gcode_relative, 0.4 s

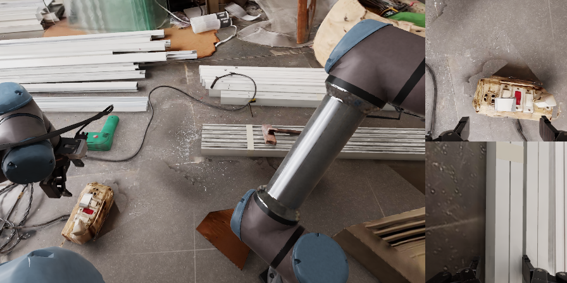R 358 -931 39, 28 -21 -94, 76 -55 35, 56. L 519 114 162, 0 -1 -100, -80 60 0, 87. Camera 5 0 819, 51 -33 -79, -55 -84 0

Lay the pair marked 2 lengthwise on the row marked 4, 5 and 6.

T1 G91 G1 X-3.9 Y2.2 Z-0.4 A0.0 B0.0 C0.0 S55.5
T2 G91 G1 X0.0 Y0.0 Z0.0 A0.0 B0.0 C0.0 S87.2
